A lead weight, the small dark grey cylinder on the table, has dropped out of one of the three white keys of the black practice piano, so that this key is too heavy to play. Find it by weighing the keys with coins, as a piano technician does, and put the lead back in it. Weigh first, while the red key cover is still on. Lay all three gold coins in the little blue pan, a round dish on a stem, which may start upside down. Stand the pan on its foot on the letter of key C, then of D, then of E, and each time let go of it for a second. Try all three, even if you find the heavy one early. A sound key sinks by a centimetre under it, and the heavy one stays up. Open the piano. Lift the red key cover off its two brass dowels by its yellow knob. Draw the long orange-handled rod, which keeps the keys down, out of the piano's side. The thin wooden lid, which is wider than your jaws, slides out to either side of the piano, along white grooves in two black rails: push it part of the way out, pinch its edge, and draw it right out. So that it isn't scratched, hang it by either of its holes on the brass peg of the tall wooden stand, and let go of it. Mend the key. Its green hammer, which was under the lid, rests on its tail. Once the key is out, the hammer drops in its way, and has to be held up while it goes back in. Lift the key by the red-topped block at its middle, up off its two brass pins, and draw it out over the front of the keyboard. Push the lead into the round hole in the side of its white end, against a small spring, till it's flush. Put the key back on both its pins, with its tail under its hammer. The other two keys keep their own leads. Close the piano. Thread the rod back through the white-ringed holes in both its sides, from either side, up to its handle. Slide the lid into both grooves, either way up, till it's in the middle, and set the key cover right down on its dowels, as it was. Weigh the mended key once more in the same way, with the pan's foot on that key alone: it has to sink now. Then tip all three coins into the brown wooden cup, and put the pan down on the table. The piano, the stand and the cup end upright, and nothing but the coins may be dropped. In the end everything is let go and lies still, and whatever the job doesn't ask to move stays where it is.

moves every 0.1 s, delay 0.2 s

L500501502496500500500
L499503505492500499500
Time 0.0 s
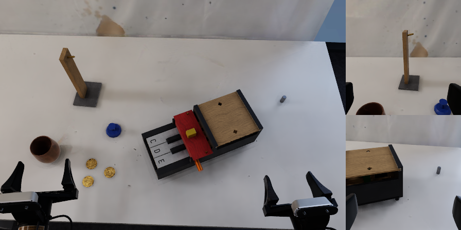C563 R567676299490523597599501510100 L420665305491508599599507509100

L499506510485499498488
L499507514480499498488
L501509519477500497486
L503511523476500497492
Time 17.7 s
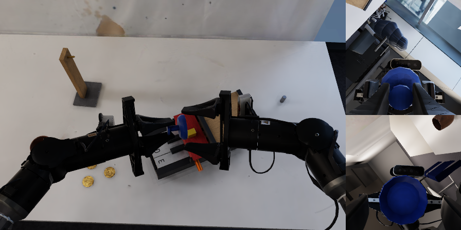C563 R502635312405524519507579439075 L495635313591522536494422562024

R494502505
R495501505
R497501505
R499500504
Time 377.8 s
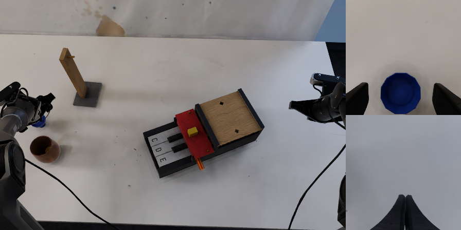C563 R598692348509595528597498475000 L383707357464587533567500574068

L499495496
L499495496
L499495496
L499495496
L499495496
L499496497
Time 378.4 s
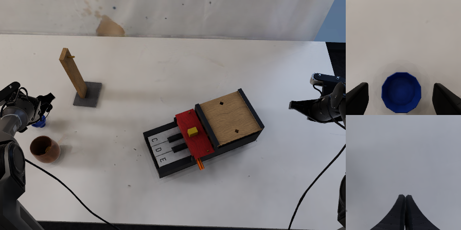C563 R598692348509595528597498475000 L383707357464587533567500574068

L499497498
L499499498
hold
hold
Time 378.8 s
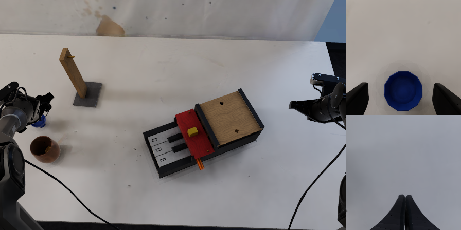C563 R598692348509595528597498475000 L383706356464587532566500575068

hold
R500500500500500500540
R499500500500500500540
R500500500500500500539
R500500500500500500519
R500500500500500500506
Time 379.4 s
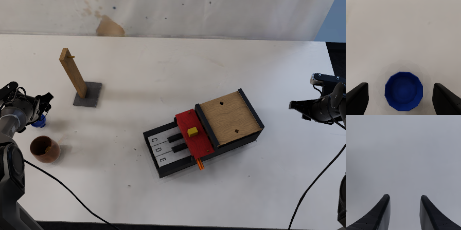C563 R598692348509595528597498475037 L382706356463587532566500575068

hold
hold
hold
hold
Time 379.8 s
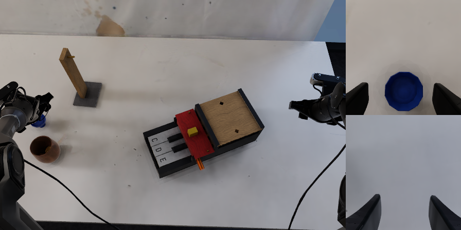C563 R598692348509595528597498475049 L382706356463587532566500575068

hold
hold
hold
hold
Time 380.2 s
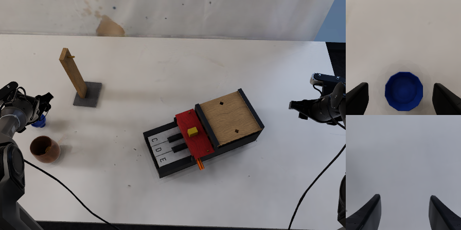C563 R598692348509595528597498475049 L382706356463587532566500575068

hold
hold
hold
hold
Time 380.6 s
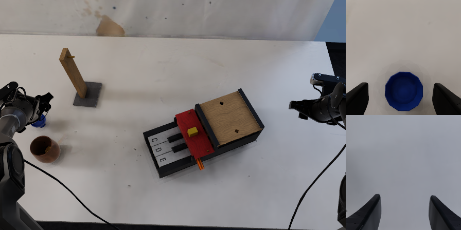C563 R598692348509595528597498475049 L382706356463587532566500575068

hold
hold
hold
hold
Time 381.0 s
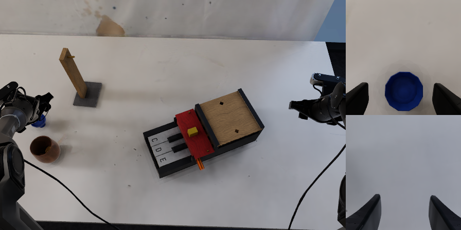C563 R598692348509595528597498475049 L382706356463587532566500575068

done
